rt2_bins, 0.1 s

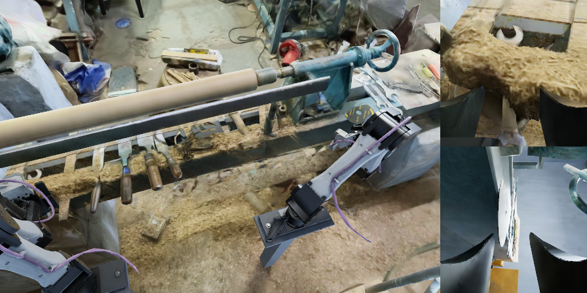R 257 -726 11, 96 -25 -10, 10 -2 99, 50. L 303 440 20, 91 17 -38, 18 -98 -1, 70. Camera -208 -9 854, 52 -16 -84, -30 -95 0

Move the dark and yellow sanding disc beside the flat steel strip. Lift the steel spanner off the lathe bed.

0 128 128 128 128 128 128 108 128 127 128 128 128 128 50
